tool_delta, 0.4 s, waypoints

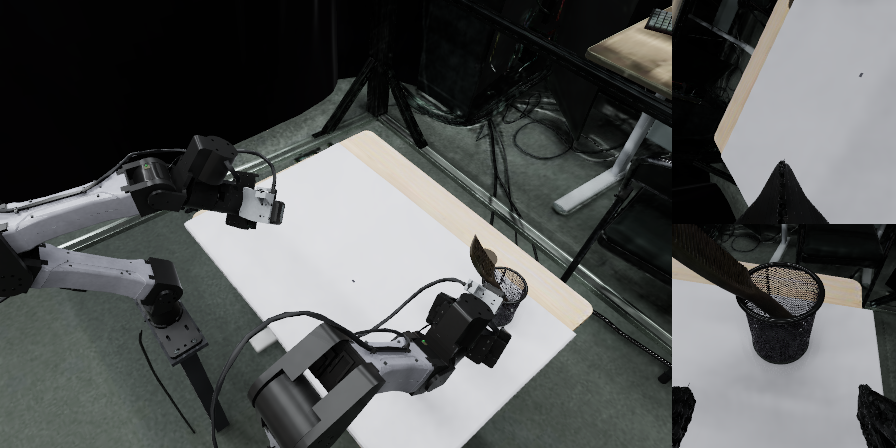R 262 807 474, 54 52 66, 77 0 -64, 93. L -112 699 657, 73 59 36, -18 67 -72, 0. Camera 953, 0 75 66, 100 0 0

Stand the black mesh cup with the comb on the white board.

R507500497501502499501
